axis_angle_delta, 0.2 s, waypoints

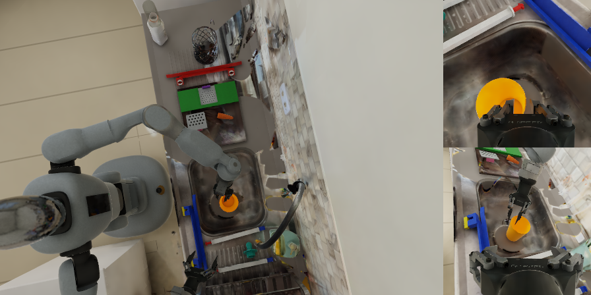R 427 -285 192, 46 54 -71, 89 -29 36, 97. L 528 -103 -24, -18 -49 -85, -86 50 -10, 30. Camera 537 16 1456, 3 9 -100, 98 -19 1

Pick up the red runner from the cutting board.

right position: 0.2 0.4 0.0; rotation: 0.00 -0.98 0.18 0.1; gripper: 8.8
left position: 0.1 0.2 0.3; rotation: -0.09 0.55 0.83 0.2; gripper: 3.0
